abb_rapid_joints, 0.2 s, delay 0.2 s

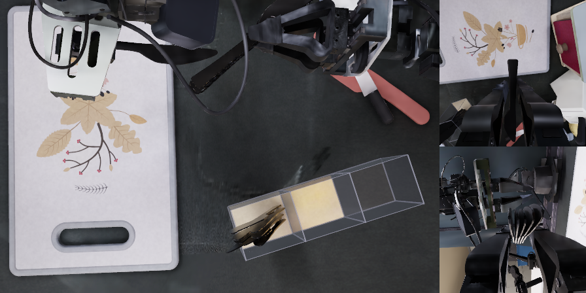R joints -2 -8 61 6 -52 88, 29 -50 221, 12 99 0, -1 0 -100, 18. L joints 5 2 7 2 82 11, 32 118 188, 0 2 -100, 100 -9 0, 10. Camera -116 -2 709, 7 -2 -100, 0 -100 2
T_ROB_R: MoveAbsJ [-1.5,-8.3,60.8,6.5,-52.2,87.6], vmax, fine, tool0;
T_ROB_R: g_MoveTo 17.5;
T_ROB_L: MoveAbsJ [4.7,2.2,7.0,1.8,82.3,11.5], vmax, fine, tool0;
T_ROB_L: g_MoveTo 9.9;

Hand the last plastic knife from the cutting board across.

T_ROB_R: g_MoveTo 0.0;
T_ROB_L: MoveAbsJ [2.7,4.1,-0.9,1.7,86.8,-9.2], vmax, fine, tool0;
T_ROB_L: g_MoveTo 2.5;
